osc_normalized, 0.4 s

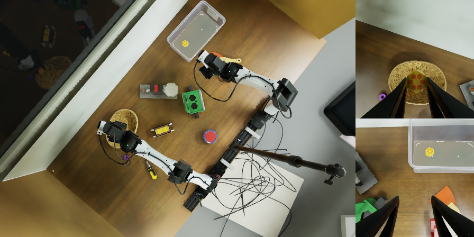R 436 -206 145, 57 -2 -82, -3 -100 0, 57. L 582 354 193, 57 21 -79, 36 -93 2, 33. Camera 314 157 1424, 4 -5 -100, -77 -64 0

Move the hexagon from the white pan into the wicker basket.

[0.000, 0.000, 0.000, 0.000, 0.000, 0.000, -0.24, -0.001, 0.011, -0.310, -0.015, 0.082, -0.010, 1.00]
